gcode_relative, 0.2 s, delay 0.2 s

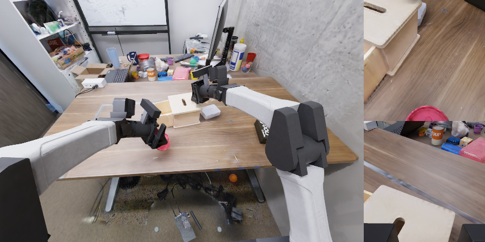R 618 -61 122, 75 48 -46, 54 -84 0, 20. L 408 108 85, 40 -70 -59, -83 -55 7, 57. Camera 71 42 542, 69 -5 -73, -8 -100 -1

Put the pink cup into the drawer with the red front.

T1 G91 G1 X0.0 Y0.0 Z-0.2 A-0.1 B-0.3 C0.0 S20.0
T2 G91 G1 X39.4 Y0.5 Z15.3 A-0.4 B-0.4 C0.0 S52.1
